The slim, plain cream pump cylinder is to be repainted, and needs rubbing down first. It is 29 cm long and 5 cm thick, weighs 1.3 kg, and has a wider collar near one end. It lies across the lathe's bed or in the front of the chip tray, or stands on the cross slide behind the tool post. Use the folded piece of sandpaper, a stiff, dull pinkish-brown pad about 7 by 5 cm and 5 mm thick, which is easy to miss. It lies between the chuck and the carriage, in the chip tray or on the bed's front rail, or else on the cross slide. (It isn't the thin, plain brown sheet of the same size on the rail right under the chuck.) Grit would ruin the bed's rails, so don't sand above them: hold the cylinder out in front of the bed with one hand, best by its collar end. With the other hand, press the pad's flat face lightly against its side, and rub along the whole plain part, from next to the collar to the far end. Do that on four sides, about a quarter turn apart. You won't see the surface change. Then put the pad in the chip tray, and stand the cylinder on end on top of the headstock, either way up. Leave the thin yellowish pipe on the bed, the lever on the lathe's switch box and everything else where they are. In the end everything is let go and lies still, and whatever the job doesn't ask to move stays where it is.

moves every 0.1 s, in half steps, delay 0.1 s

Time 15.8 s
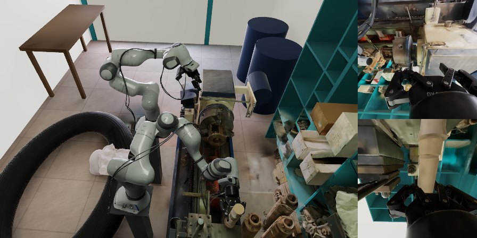C545 R567785356490510401599502490050e476736475 L535736563548587492513502599088e385697565

R490468553518500504490 L489492488505516504500
R491466559522500504490 L489490488503516505500
R480460563522502504490 L488490486505516504500
R472468561527502504490 L488490486506518506500
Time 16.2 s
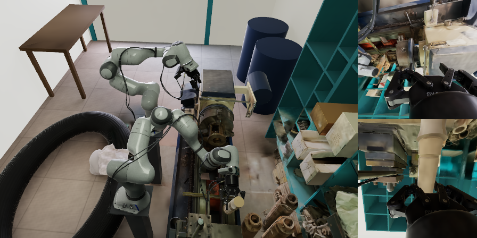C545 R566781368490525404599505491050e469723474 L533735561544589490524499597088e385698568

R475476546521500505490 L491492487505514504500
R474472548522500504490 L490492490505514504500
R473474551525500505490e452450487 L489492488505518504500
R477476546522500504490e458456489 L490492490503514505500
